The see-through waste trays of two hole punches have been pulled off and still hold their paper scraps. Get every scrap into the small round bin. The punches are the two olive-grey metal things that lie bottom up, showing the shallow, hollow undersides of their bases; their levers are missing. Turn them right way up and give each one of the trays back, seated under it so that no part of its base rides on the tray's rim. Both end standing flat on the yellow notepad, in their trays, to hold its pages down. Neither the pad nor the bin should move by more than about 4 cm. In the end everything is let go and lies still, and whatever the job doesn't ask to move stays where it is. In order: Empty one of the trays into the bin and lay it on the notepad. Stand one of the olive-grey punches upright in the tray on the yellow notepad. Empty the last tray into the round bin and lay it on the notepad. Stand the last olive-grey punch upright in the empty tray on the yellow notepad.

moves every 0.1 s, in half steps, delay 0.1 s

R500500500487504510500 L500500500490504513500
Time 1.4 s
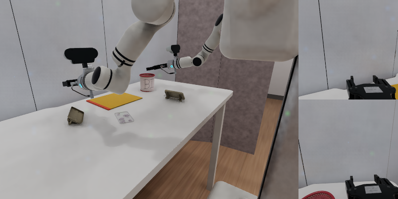C518 R501542538423524560561497579063e585481464 L422540428439521576578500562062e504482353

R501498502473508521500 L500500500479508527500
R519498477479506508491 L531520493483514506500
R536500455489500490491 L561540484488520481500
R558492427487498482494e578416619 L587552465483522473500e574550410
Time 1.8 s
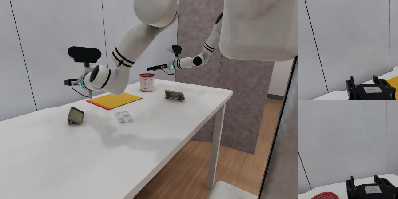C518 R502544534424527559563510577057e588478470 L426542428445525579583510555062e507484349

R580488416485500476500e579420597 L602550456480524475500
R589492401483500473500e570428572 L608550443481518481500
R588496399482498474500 L598540430483512487500
R580500409483500475500 L603534427485506491500
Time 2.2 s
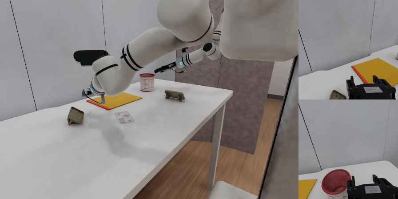C518 R514544516428544554562506578054e599465486 L447552421463543582591499542062e519491332

R575502416485500476500 L600528422483502496500
R567504410484498477500 L602526421485500498500
R564506409485496476500 L602524421486500497500e578476421
R555510405485496476500 L587522432488498496500e562472433
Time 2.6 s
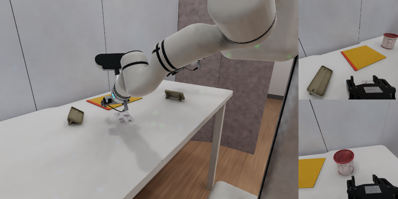C518 R530546497437562547562503578054e603459490 L468557407467552579592499539062e535490317

R544512400484496477500 L573518439489498497500
R533520393484494477500 L537510465494498499500
R525526388483494475500 L510504487
R518528384482494474500
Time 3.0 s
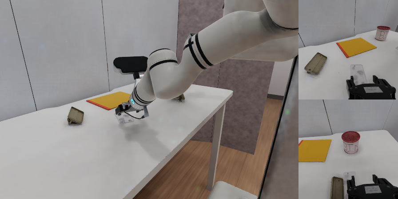C518 R539549477449577539560500580054e599461489 L480560398468557575592499540062e544486308

R511530381480492475500
R508526394483492480500 Le489494490
R508522413487494482500 Le488494488
R504512453494496490500
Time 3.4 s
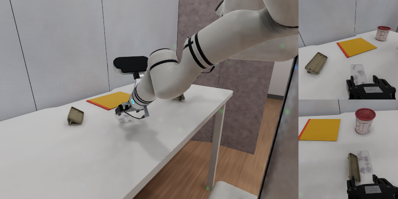C518 R543555456462588527557500582054e590465483 L480560398468557575592499540062e544486307

R498502482
hold
hold
hold
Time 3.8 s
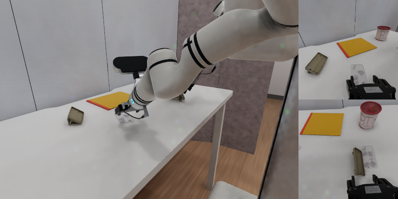C518 R543556452464590525556500583054e587467481 L480560398468557575592499540062e543486307

hold
hold
hold
R497504502
R494508501
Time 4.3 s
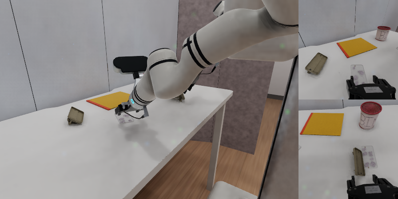C518 R543556452464590525556500583054e587467481 L480560398468557575592499540062e543485307

R492510502
R491512501500502500500
R492510502 L498506501
R490510499 L497512502
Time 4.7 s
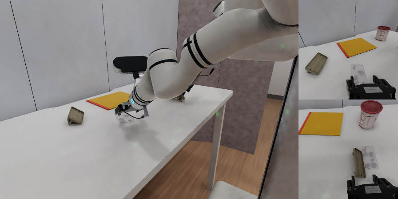C518 R542558453464590525557499582054e586467481 L480560398467557575592500540062e543486307

R493506500 L497510502
R494508501 L498508504
R495510503 L498510504500502500500
R495510503 L499510503e487500501
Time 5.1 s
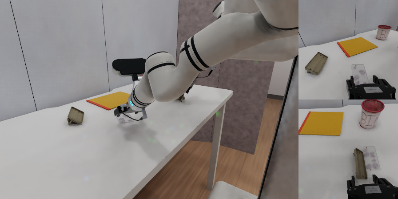C518 R540560453464590525557500582054e586467480 L479562398468557575592500539062e542486308

R497512502 L498510504e488500500
R497514502 L497512502
R497512502 L496510500
R497512502 L498510504
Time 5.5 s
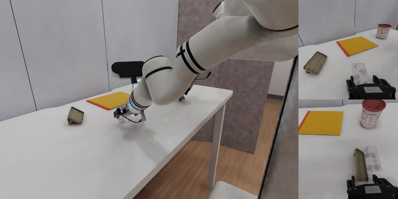C518 R539562454464590525557500582054e586468480 L479564399468557575592500539062e540487309

R497514502 L498512504
R497512502 L499510506
R497512502 L499508503
R497514502 L501508502
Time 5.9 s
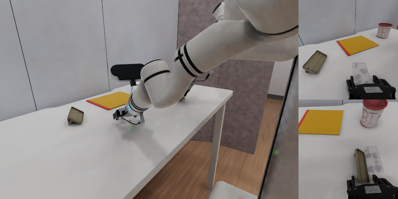C518 R538564455464590525557500582054e586468479 L478565399468557575592500539062e539488311

R498512501 L500508500e492500498
R498512501 L501508502e489498497
R497514502 L501510497
R497512502 L501510497
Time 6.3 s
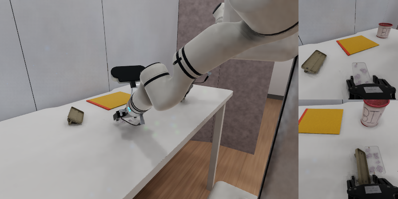C518 R537567455464590525557500582054e586469479 L478567400468557576592500539062e538488311

R498506501 L502508499
L501510502
L501512502
R500500500 L500500500
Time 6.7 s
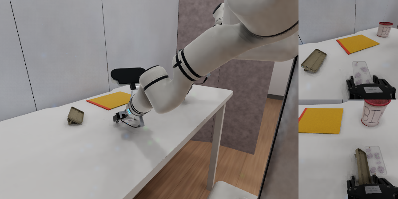C518 R537568456464590525557500582054e586469478 L478568400468557576592500539062e538488312

L500500500500500500500
hold
hold
hold
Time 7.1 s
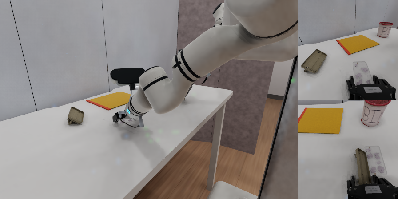C518 R537568456464590525557500582054e586469478 L477568400468557576592501539062e538489312

hold
hold
R500500500500500500460 L503500501500498500460
R503500501500500500460 L503500501500498500460
R503500501500500500460 L502500499500500500460
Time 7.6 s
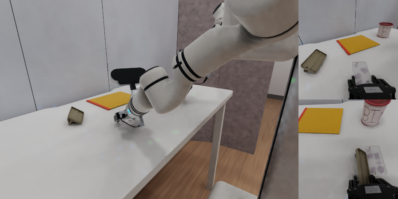C518 R537568456464590525557500582039e586469478 L478568400467557576592500539054e539489313

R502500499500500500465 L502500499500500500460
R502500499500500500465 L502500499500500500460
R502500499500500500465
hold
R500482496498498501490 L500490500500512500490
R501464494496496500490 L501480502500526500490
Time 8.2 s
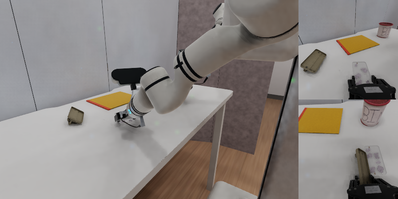C518 R537567455464590525557500582036e586468479 L478568400469557576593500538054e537488312

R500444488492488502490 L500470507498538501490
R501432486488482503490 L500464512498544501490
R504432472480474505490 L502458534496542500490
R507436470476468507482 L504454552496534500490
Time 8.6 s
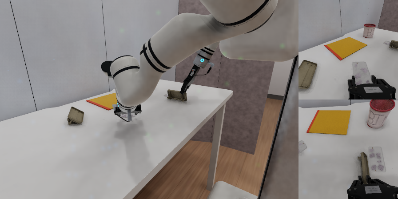C518 R538557450461591512548509587009e589460486 L479562402490558581599499513054e524485310

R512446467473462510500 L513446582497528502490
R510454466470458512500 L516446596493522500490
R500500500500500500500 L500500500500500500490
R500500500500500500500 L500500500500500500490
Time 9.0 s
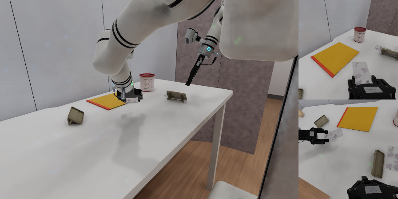C518 R540548443456589487526526593000e597445494 L481553415503560580600498498054e509480313

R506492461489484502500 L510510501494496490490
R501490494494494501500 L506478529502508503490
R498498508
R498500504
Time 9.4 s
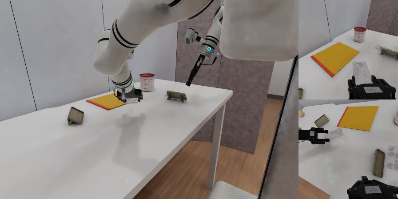C518 R541547440457589483523529593000e597445494 L482554414503561579600496499054e509480313

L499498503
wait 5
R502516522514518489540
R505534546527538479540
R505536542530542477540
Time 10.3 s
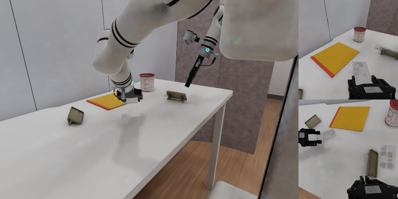C518 R541550445461592494534520592019e593447492 L482554415504561579600496498054e509480313

R505538539532542476525
R502522515518522487512
R499506491
R501502494
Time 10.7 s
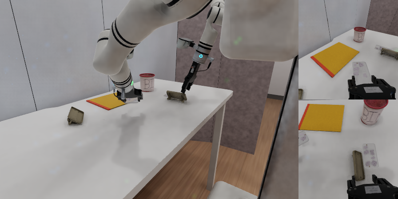C518 R542556452474595517555500583052e579456484 L482554415504561579600496498054e509480313

hold
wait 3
R500506500
R497510499
R498514497
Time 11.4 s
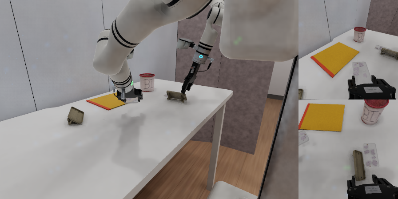C518 R542556452473595517555500583053e579456483 L482554415504561579600496498054e509480313

R498514497
R500514496499500498500
R498514497
R499516498
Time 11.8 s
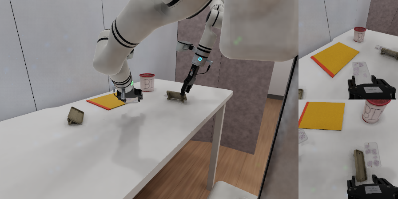C518 R541559451474595517555500583053e579458483 L482554415504561579600496498054e509480313

R497516499
R499510498
R499510498
R498514501
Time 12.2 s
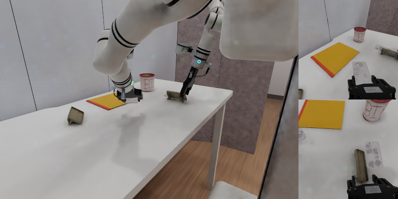C518 R540561451474595517555500583053e579459482 L482554415504561579600496498054e509480313

R498512501
R498512501
R497512499
R498510501
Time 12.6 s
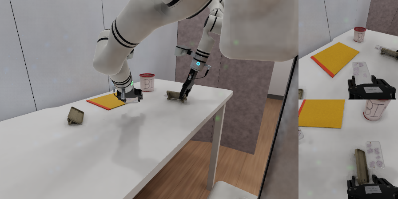C518 R540564452474595517555500583053e579460481 L482554415504561579600496498054e509480313

R498512501
R498514501
R499510498
R499510498
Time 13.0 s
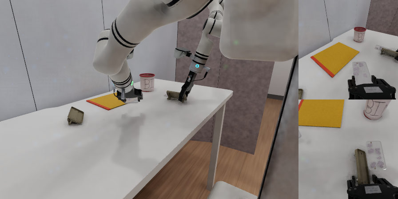C518 R539566452474595517555500583053e579461481 L482554415504561579600496498054e509480313

R498514501
R498512501
R499506498
hold
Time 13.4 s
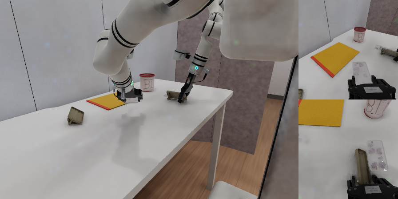C518 R539568453474595517555500583053e579462480 L482554415504561579600496498054e509480313

hold
hold
R500500500499498498460
R500500500500498500460
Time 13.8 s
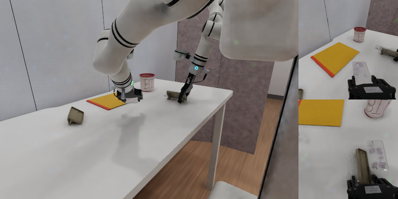C518 R539568452474595517555500583047e579462480 L482554415504561579600496498054e509480313

R498500504501500502460
R499500503500500500465
R502500499499500498465
R498500501500500500465
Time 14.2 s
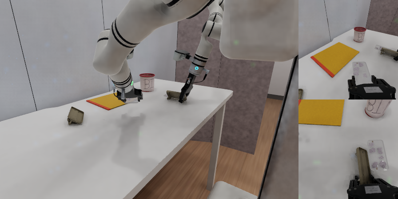C518 R539568452474595517555500584036e579462480 L482554415504561579600496498054e509480313

hold
hold
hold
hold
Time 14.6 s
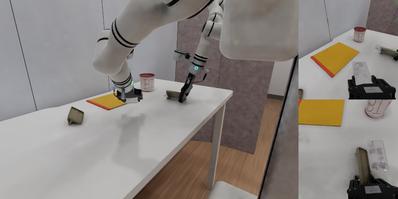C518 R539568453474595517555500584036e579461481 L482554415504561579600496498054e508480313

R502482496500498500490 L503486528498504501490
R501464494497496499490 L506472555497508502490
R498448482492486502490 L512454589496512505490
R500438477489478505490 L518450602494510506490
R503440463484466508490 L525450614495506508490
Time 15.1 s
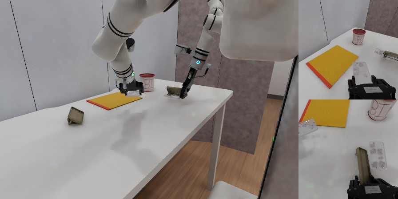C518 R539561449473596511549504587036e580456484 L484549426507564576600495496054e501477319

R503444458480458510490 L528456614497502507490
R506454452477454512490 L534462617500498507490
R505460450475450517490 L542470618499490506490
R506470449473450521490 L552476616499486506490
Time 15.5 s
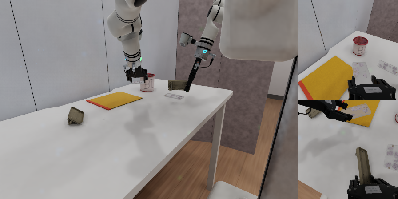C518 R540551438466593486517521596036e586445491 L488542448501568574600497501054e494474336

R509478450474452523490 L553476617503482505490
R507486454476454526490 L558480617504480502490
R509488450475454527490 L556486614501478502490
R511492456477462524490 L552486600501482502490
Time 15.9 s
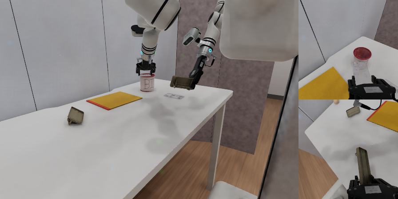C518 R542546427461581456476537590036e594441494 L495538471487567573598500517054e505482356

R509494464480468521490 L550488585502488499490e536476588
R504498476488484512490 L531494547e507476550
R504500491 L512492519
R501498494
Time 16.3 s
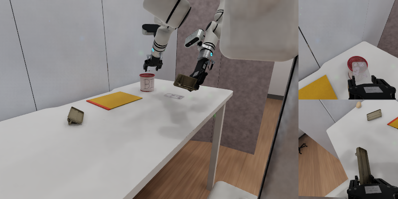C518 R543545421461571441456542579036e598446494 L502537484482567572597500525054e513480370

R501498494
hold
R501498497
hold
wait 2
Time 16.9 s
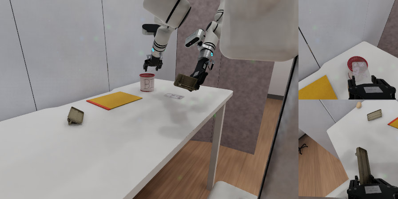C518 R543545421461570441456542579036e598446494 L502537484481567572597500525054e512479372

hold
L499496503487500498490
L499492506475500494490
L497480514467498492490
L496480512461496491490e498386600
L501480513470494490490e515394585
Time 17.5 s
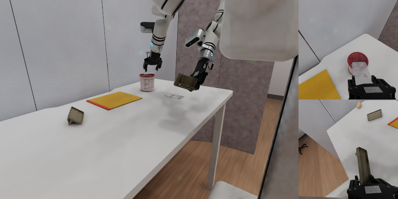C518 R543545421461570441456542579036e598446494 L502537484485581557596499527054e512469382

L495478515482490490490
L502490515496476482490
L510494520507462477490
L517498525514450470490
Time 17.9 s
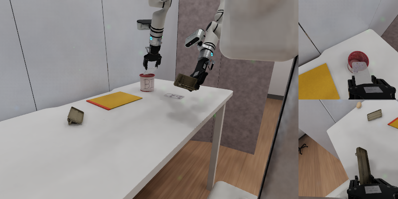C518 R543545421461570441456542579036e598446494 L502534487488587547591491540054e516454395

L517496532520442464490
L514496534522440463490
L510496531522442463490
L503496528524444462490
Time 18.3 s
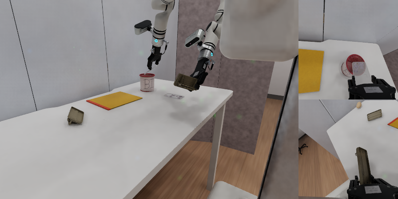C518 R543545421461570441456542579036e598446494 L505533493489583554560462571054e519456395

L499496529524444459490
L495500526523446458490e497510495
L493500523525446457490
L487498517522446456490
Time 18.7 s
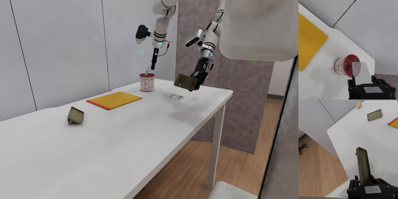C518 R543545421461570441456542579036e598446494 L505532500488576564511437577054e519458394

L490498513520446452490
L488496512519446451490
L487496510519446451490
L485496507518446449490
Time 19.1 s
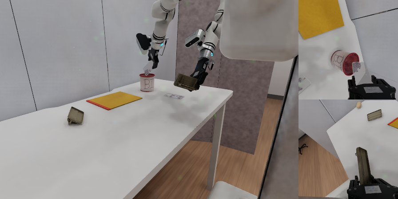C518 R543545421461570441456542579036e598446494 L502531503487570570456433559054e519460393

L487496506518448449490
L487494506520448448490
L487492506519450451490
L488494503524454455490
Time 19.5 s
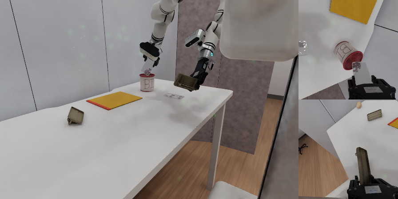C518 R543545421461570441456542579036e598446494 L500530504484566574415453524054e518462391

L489492502531460460490
L491498494534470467490
L493502488534476475490
L494506487526486484490
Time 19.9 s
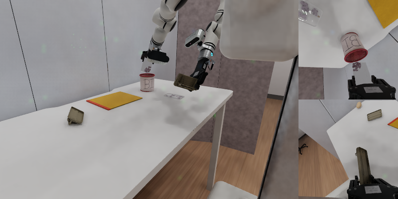C518 R543545421461570441456542579036e598446494 L497528504479553582403479489054e515468386

L496504490521494492490
L499504494511498498490
L501504497502502503490
L501494497
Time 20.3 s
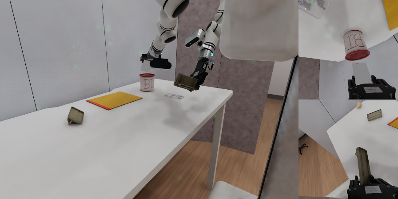C518 R543545421461570441456542579036e598446494 L497528503478544587403487482054e513472381

L500488496
L495470489498500504490
L492456484496502509490e449470489
L484456474488510531490e443458491
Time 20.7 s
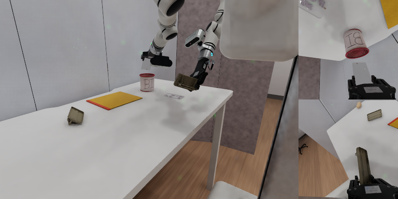C518 R543545421461570441456542579036e598446494 L498524502478544587403485483054e509470380

L476460465481518554490
L470478455472526573490
L466492448465532587490
L460496447459536591490
